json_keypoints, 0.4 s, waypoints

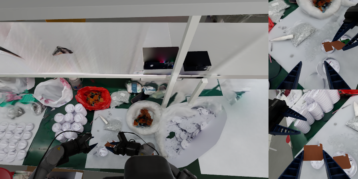R 289 181 102, 24 88 -40, 66 -45 -60, 40. L 318 280 126, 39 -61 -69, -82 -57 4, 48. Camera 72 7 1299, 47 0 -88, -3 -100 -1
{"right": {"points": [260.6, 74.9, 150.3, 269.1, 194.6, 120.1, 308.9, 167.5, 84.0]}, "left": {"points": [270.4, 353.6, 208.9, 289.8, 261.0, 127.7, 345.4, 299.5, 125.2]}}

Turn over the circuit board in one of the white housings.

{"right": {"points": [230.6, 121.5, 134.4, 246.4, 229.5, 78.7, 287.1, 205.4, 65.3]}, "left": {"points": [272.2, 350.9, 218.5, 288.5, 276.6, 119.7, 339.3, 322.1, 117.4]}}
